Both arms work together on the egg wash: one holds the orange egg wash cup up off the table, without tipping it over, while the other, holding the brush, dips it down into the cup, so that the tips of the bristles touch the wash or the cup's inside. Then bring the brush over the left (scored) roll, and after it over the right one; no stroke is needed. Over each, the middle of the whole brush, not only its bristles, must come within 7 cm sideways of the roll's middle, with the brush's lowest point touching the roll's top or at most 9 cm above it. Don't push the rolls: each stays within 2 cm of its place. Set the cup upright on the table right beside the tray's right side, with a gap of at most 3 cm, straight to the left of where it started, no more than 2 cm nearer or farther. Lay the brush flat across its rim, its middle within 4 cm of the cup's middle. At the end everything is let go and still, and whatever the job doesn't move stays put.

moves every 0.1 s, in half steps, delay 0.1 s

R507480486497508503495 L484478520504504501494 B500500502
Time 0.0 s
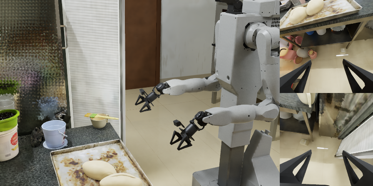C520 R494718775422560482465483592089e640689818 L545718639429561465469518593089e685689697 E500542

R516466472494516504495 L469460544508508503494
R527440448489524507488 L451434565509514503486
R535430432485526507491 L438418578511518506490
R538424431484530509486 L435412579512518507484
R538424431484530509491 L439412574512516507490
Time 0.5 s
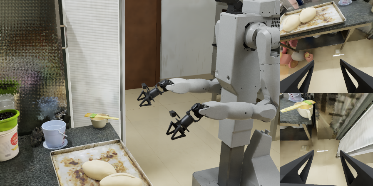C520 R496704768416554492482487598073e645689805 L537706651425561475478512597070e681688696 E500542

R528454451490520505486e520494456 L462448546507508505484e466500500
R527448448487520506491e515494465 L460448551507510505490
R513468477494512504500e501500498 L476472538506506500495e475500504
R504488501499508502500e495502513 L485488524506504500500e483500505
R502506494e488506532 L492498510e492500505
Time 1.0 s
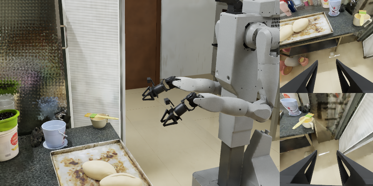C520 R502691758413550502499495600056e650687792 L529693661421560484485506599051e673688695 E500542

R512476483497512503500 L475470533506508502500
R511474483496512505496e499500491 L474470535506508502494e473498503
R518466457490510505500e499498480 L466456541507508505494
R508482471495504502500e488502509 L478472526506504502500e476498506
R501494504502506501500e484504522 L488488517e486500503
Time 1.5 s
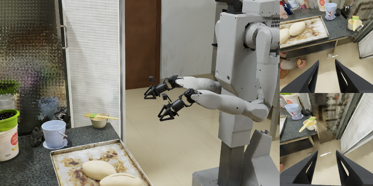C520 R505687753412548505505499600053e649688792 L525687665420559489489503599045e670688694 E500542

R504484489499508502500 L483482528504506499500
R506486489499508502500 L484484526
R507494481 L491490514
R504502489 L499492480e493502512
R502506501 L498498487e491508542
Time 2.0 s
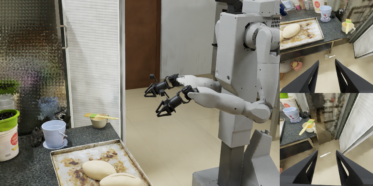C520 R506683752412547509510500599053e648687791 L522683669419558493493501600045e669686686 E500542

Re497504509 L496504522e493508538
R501506496e497508508 L495506532505504498500e496508516
R500506500e499508504 Le497510509
Re500508500 L501498485e497510508
Re500510500 Le497512508
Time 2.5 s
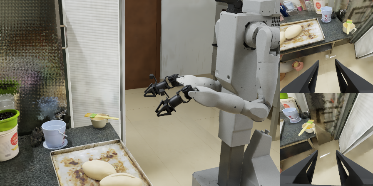C520 R505683752412547509510500599053e648686792 L522683670419558493492501600045e668685689 E500542

Re498510499 Le499512504
Re499510497 L501500504e499512504
Re499510497 Le499512504
Re499510497 Le499512504
Re499510497 Le499510502
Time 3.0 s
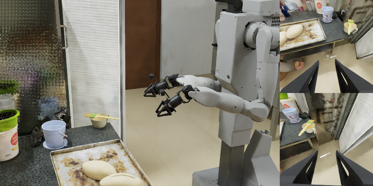C520 R505683752412546509510500599053e648686792 L522683669419558492492501600045e668685690 E500542

Re499510497 Le498510499
Re499510497 Le500510500
B504502500
B508505500
B512507500
B515509500
L499496497 B517510500
L498496499 B517511500
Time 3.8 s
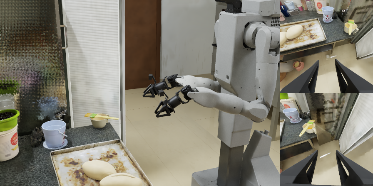C520 R503683750412547509511500599053e646686790 L520683667419558493492501600045e666685688 E500542

B517511500
B517511500
B517511500
B517511500
B517511500
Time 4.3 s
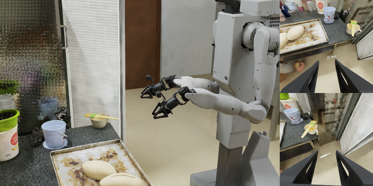C520 R500683745412547509511500599053e642686785 L516683663419558493492501600045e662685683 E500542

B517511500
B517511500
B517511500
B517511500
B517511500
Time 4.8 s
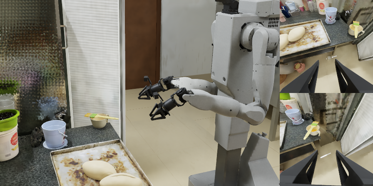C520 R496683741412547509511500599053e638686780 L512683658419558493492501600045e658685678 E500542

B517511500
B517510500
B517510500
B517510500
B516511500
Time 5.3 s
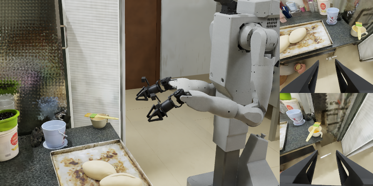C520 R492683736412547509511500599053e634686776 L508683653419558493492501600045e654685674 E500542

B516511500
B516511500
B517511500
B517511500
B517511500
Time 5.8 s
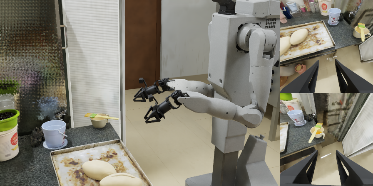C520 R488683731412547509511500599053e631686771 L505683649419558493492501600045e651685669 E500542

B517511500
B517511499
B517511500
B517511500
B517511500
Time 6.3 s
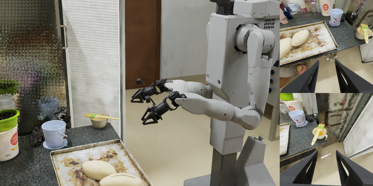C520 R484683726412547509511500599053e627686766 L501683644419558493492501600045e647685664 E500542

B517510500
B517510500
B517510500
B517511500
B517511500
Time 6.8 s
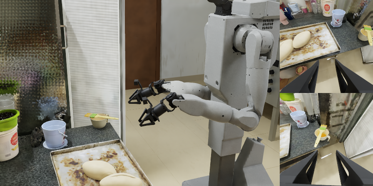C520 R481683722412547509511500599053e623686762 L497683639419558493492501600045e643685659 E500542

B517511500
B517511500
B517511500
B516511500
B516511500
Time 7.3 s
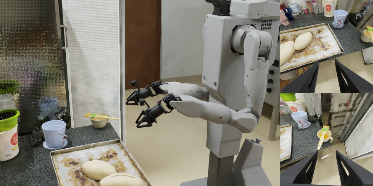C520 R477683717412547509511500599053e619686757 L493683634419558493492501600045e639685655 E500542

B516511500
B517511500
B517511500
B517511500
B517511500
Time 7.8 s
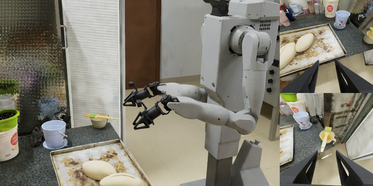C520 R473683712412547509511500599053e616686752 L490683630419558493492501600045e636685650 E500542

B517510500
B517510500
B513508500
B508506500
B504503500
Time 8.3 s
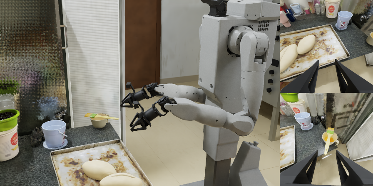C520 R470683708412547509511500599053e612686748 L486683625419558493492501600045e632685645 E500542

hold
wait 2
R489518502501506509500 L484498522503502499500
R475538504502512518500 L466500541503504497500
R470554506508514520500 L452498555504508495500
R468554507508514520500 L449492541502504494500e447474440
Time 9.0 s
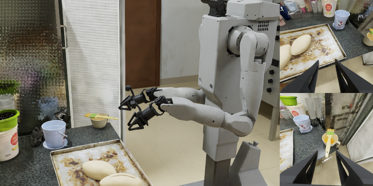C520 R467688707409540514516501599053e611686747 L482685633420560497494498600045e629684642 E500542

R468546505505512521500 L449490535499504496500
R464544506505512521500 L449490535499504496500
R461546507506514519500 L449494545502504494500e442476479
R461546507506512517500 L452496555504506495500
R462534505504508512500 L451492548503506497495
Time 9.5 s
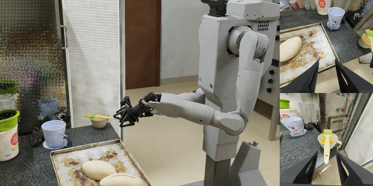C520 R459702709406523526527501596053e605686747 L471686645424565501498496600045e616679633 E500542

R462524510504506508500 L446490544504504495495e438476501
R461516513502504505500 L449494554504506495500e437472496
R476504508 L449490554503506497500
R490496505 L453488540503504497500
R497494501 L460494539e453474500
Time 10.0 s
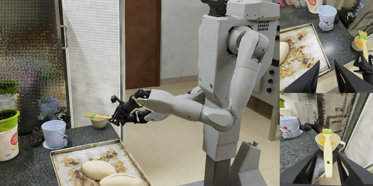C520 R451708710406518530531501595053e598685745 L459687656427568507502493600040e603675634 E500542

R498494499 L469494538503504497500e460474488
R500496500 L477492522
R500496500 L478488501
L483492505500500500500e477478481
R500496500 L485496512e478476473
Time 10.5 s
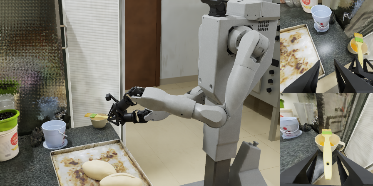C520 R451707711406518530531501595053e598685745 L453687664429570510504490599040e595671634 E500542

L486494514501504498500
L484490496
L485492499
L488494509e481474472
L491496507e480470461
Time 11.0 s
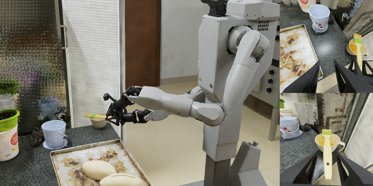C520 R451707711406517530531501595053e598685745 L451687667430571511505490599040e592668631 E500542

L493488502
L488482474
L497490486
L499496496
L499496497
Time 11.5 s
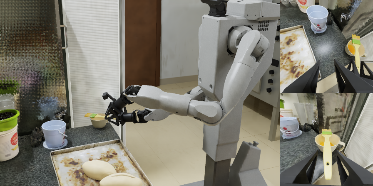C520 R451707711406517530531501595053e598685745 L450686668430570512506489599040e589664627 E500542

L499496497
L499496497
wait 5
R500494500
R499488502
R499490502500498500460 Le493486483
R500496500500498500460 Le493486483
R501502503501500498461 L499496496
R502504501501500498478 L498492495
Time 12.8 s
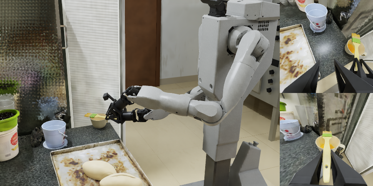C520 R451705711406516529530502595023e598685745 L450687669430571512506490599040e589664626 E500542

R502504501501500498478 L501498504
R502504501501500498478 L502502507
R505474504501496496490 L502500505
R506446506505490493490
R502438518506480489490 Le492478476
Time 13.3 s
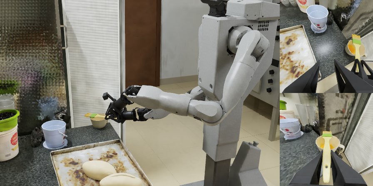C520 R451703711406518527528499596023e598686747 L450687668430570511506490599040e589663625 E500542

R494448528508472484490 Le488474468
R492456540511470483490 L497492490
R490456545512472483490 L494490487
R489454541512470483490
R490452535511470483490 L505506510e488472468
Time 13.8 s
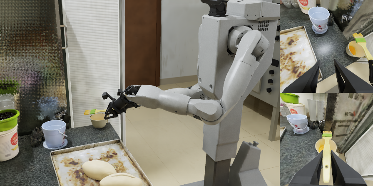C520 R451693716406532505502489599022e598687763 L449686667429570511505490599040e588660621 E500542

R488450538510470484490 L502502505e486466463
R488448538512470485490 L497494490
R488450538512470483490 L490482481
R486446538512470485490
R483442536510470484490 L509510512e490474475
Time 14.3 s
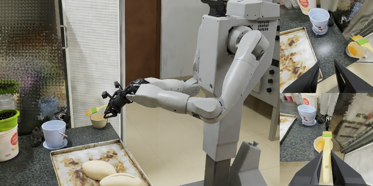C520 R451685723415550483471483594022e589684784 L448684667429569511505490599040e586657617 E500542

R484444539512470485490 L507510509e489470471
R484444539512470485490e407420632 L498496493
R484444539512468483490e388380668 L489478483
R488446538514462479490e376342685 L499492497
R487438548518456475490e364306693 L507508509e492478482
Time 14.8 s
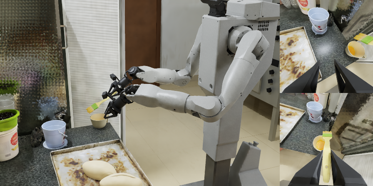C520 R449677728427561469450482585022e574673805 L449685667429570511505490599040e584654615 E500542

R484428562519452471490e357272695 L495522530503502492500e476478502
R481418576522448468490e355246690 L476520542505502491500
R480418584523448466490e363240674 L456510552506500494500
R479416592524448464490e373236658 L458510576508502495500
R478414601524450464490e386244637 L464512581507504492500
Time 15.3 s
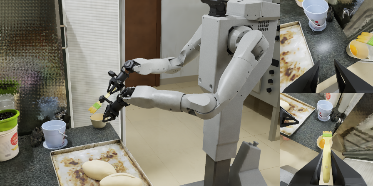C520 R449672727440569459432483571022e559656823 L445692672434574512504488599040e579652619 E500542

R476412608524452464490e399252621 L468520578507504492500
R474408614523454466490e413268600 L464522570507502492500
R474408612523458466490e426288582 L466518564505500493500e452472555
R477410611520458467490e436306566 L468514565505502493500e454468556
R478412607520460469490e444324554 L467508561506502496500
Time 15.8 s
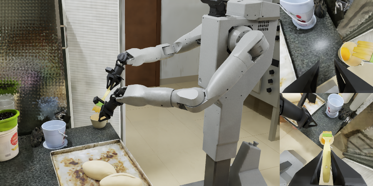C520 R449667731459579454416488553022e547634833 L438700688440578517505482598040e569649633 E500542

R477414604519464471490e451344542 L467504550506500496500
R477418598516468474490e458362534 L475506540
R479424588515472478490e466382528 L483502528501500496500
R480430578513476481490e471400521 L487500523
R482438566510480484490e477416515 L488500521503500499500e480476514
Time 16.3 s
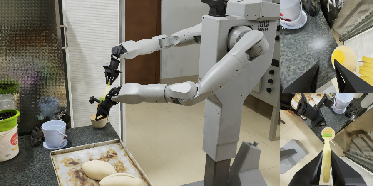C520 R448661738476586454408495539022e540619837 L432702698443579520505479598040e562645644 E500542

R483444553508484490490e481434510 L489498519e481474512
R483452541505488493490e485448505 L486494516503500499500
R482460525503492497490e489464502 L484492514
R483468511 L488494517
R490476503500496500490 L491496520
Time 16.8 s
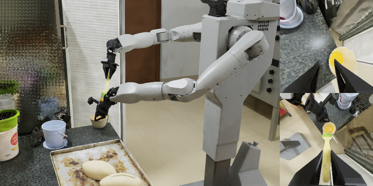C520 R446654747487589457405500530022e537609839 L430704701444580521505478597040e559642648 E500542

R497488501 L493496514
R496494501 L495494507e489482500
R495494496 L495492502e491484495
R497494497 L494488498
R497494497 L493488495
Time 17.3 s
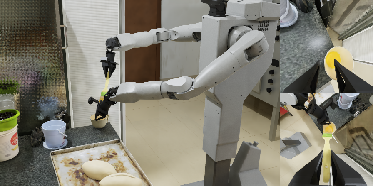C520 R446653748489590457404502528022e537608839 L430705705445581522506477597040e558641650 E500542

R496494499 L495492496
R498496499 L496494499
R498496499 L498494499
hold
hold
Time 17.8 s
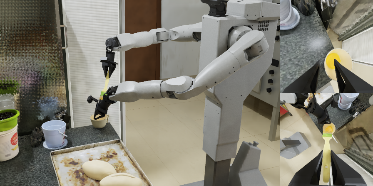C520 R446653747489590457404501528022e536608839 L429703704444580522505477597040e557640650 E500542

hold
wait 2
L499520502
L497542503
L495552502
L497550514
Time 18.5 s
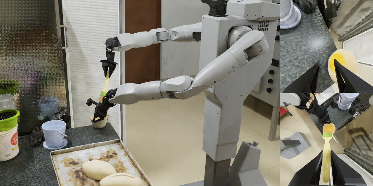C520 R446653747489590457404501528022e536608839 L428709702444580521504477597040e557640652 E500542

L501526522501502498460
L502506518501502498460
L499496508500502500475
L499496502500502500493
L499496502500500500493
